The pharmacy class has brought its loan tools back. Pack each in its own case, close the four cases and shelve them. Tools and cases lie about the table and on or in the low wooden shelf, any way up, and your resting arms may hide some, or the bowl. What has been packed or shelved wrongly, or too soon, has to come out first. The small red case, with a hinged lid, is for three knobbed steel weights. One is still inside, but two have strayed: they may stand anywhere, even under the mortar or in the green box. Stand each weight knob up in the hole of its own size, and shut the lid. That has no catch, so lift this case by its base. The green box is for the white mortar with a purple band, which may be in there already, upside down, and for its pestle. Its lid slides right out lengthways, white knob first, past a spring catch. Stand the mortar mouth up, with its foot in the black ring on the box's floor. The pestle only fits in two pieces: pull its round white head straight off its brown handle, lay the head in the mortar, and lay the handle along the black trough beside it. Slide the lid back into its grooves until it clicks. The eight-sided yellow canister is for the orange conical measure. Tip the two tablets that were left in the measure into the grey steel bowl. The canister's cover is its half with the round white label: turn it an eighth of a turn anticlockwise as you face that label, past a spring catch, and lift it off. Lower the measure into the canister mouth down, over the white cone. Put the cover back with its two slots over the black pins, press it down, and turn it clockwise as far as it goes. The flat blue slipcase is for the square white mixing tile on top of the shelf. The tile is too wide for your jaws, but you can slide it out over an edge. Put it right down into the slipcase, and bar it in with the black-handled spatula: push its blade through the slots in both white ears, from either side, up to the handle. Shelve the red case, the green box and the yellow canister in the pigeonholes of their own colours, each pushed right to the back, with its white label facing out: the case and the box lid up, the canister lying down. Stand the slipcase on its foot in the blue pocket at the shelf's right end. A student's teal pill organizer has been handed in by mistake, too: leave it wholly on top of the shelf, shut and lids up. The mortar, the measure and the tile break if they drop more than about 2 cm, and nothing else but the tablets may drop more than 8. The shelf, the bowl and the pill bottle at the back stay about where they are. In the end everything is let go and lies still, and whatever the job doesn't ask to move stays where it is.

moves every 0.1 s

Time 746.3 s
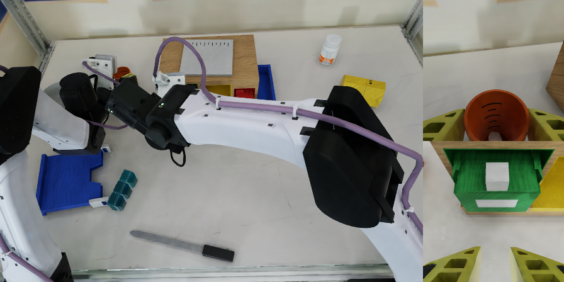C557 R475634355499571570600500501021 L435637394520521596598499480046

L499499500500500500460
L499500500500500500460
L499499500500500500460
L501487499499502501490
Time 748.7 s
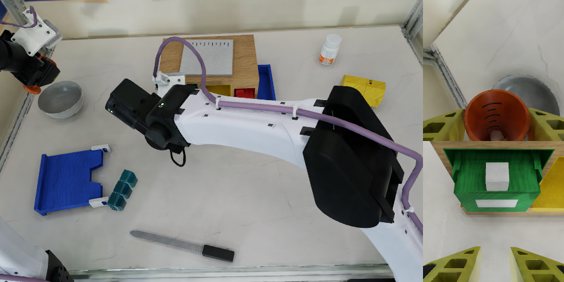C557 R475634355499571570600500501021 L396617383504577563575540447046

L478515487489505513490
L479514490491504512490
L481516490491503511490
L484515490492503510490
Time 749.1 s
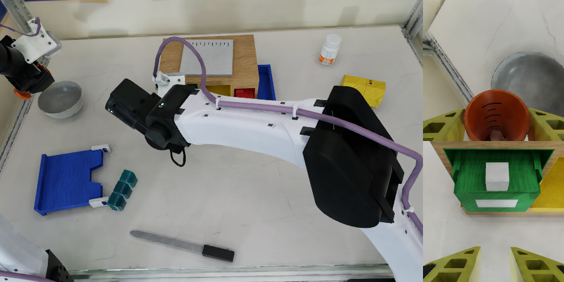C557 R475634355499571570600500501021 L391622381496583556567544440046

L487514492493502509490
L490510493494502507490
L492508494495501506490
L494509494496501505490
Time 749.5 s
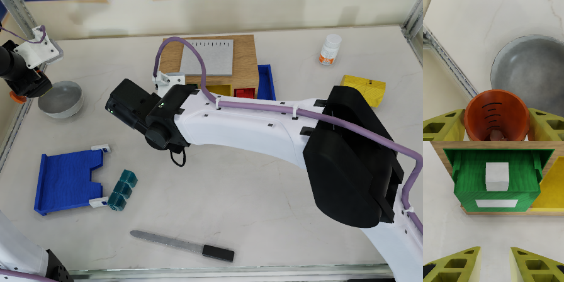C557 R475634355499571570600500501021 L389625380491584553563546437046

L496509495496501504490
L497511495496501504490
L497513495495502504490
L498512495496501503490
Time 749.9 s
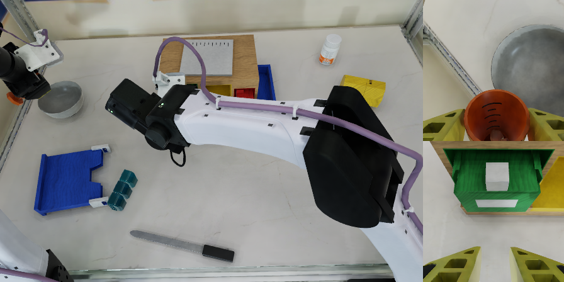C557 R475634355499571570600500501021 L387626379487585550561547436046

L499510496497501502490
L500507496
L501507496
L502506497
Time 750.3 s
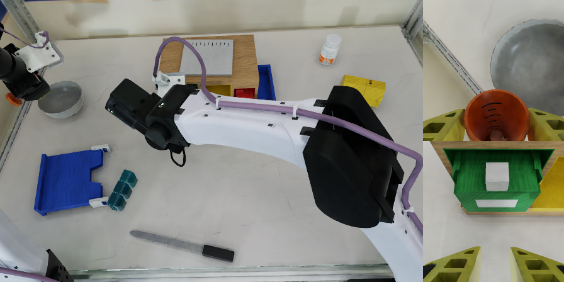C557 R475634355499571570600500501021 L386627379486586550560547435046

L502506497
L502506497
L502505497
L502503499
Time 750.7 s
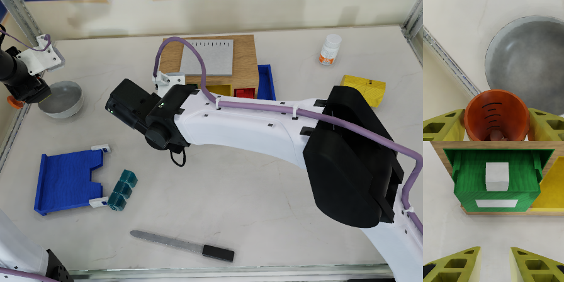C557 R475634355499571570600500501021 L386629378486587548560546434046

hold
L500498502
L500499502
L500499501
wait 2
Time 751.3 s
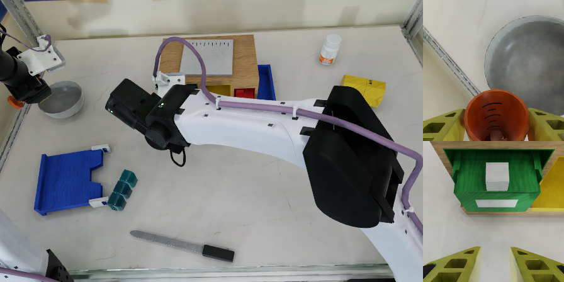C557 R475634355499571570600500501021 L386629378486586548559546434046

hold
R497495497506499506500 L500497499496500506490
R494491493512499512500 L499495498492499511490
R498489483517499517500 L499497498489499517490
R495474476521498523500 L498499496486498521490
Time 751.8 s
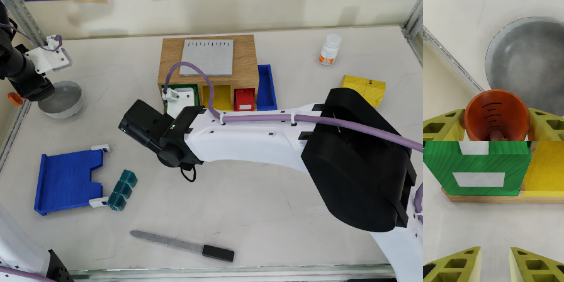C557 R479641352500569572600499501021 L388628379480587545555549432046

R492462473524498529538 L496505494485497523490
R490457474524499532538 L494508492484497525490
R492459476524500534520 L493509492484496525490
R494463476522501534500 L492507493484496526490
